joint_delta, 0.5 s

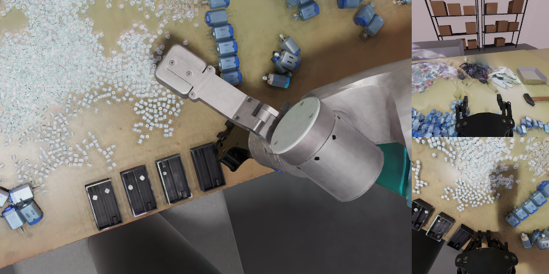R joints 89 36 -125 -124 138 29 -55, 224 -129 12, 0 0 -100, 61 -79 0, 12. L joints -11 16 -1 -116 -18 52 0, 570 232 254, 96 -13 -26, -14 -99 -1, 70. Camera 346 94 694, -16 -26 -95, -27 -91 30

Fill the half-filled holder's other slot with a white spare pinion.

R484511520498502511483488
